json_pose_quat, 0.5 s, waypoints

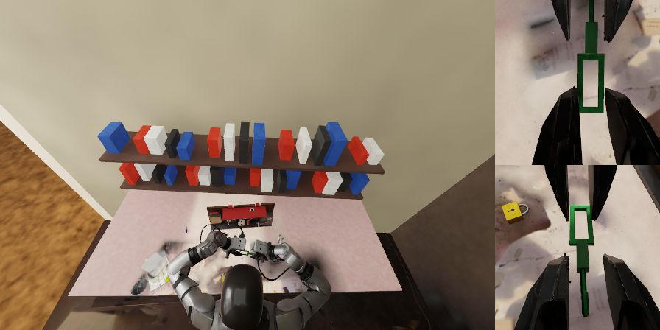R 247 -26 103, 14 76 -64, 99 -13 6, 25. L 252 28 98, -2 -64 -77, -99 10 -6, 19. Camera -69 12 1021, 70 1 -72, 4 -100 3
{"right": {"position": [0.247, -0.026, 0.103], "rotation": [0.261, -0.671, -0.606, -0.338], "gripper": 0.025}, "left": {"position": [0.252, 0.028, 0.098], "rotation": [0.231, 0.621, -0.706, 0.249], "gripper": 0.019}}

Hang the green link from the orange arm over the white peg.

{"right": {"position": [0.241, -0.059, 0.132], "rotation": [0.266, -0.669, -0.607, -0.336], "gripper": 0.026}, "left": {"gripper": 0.007}}
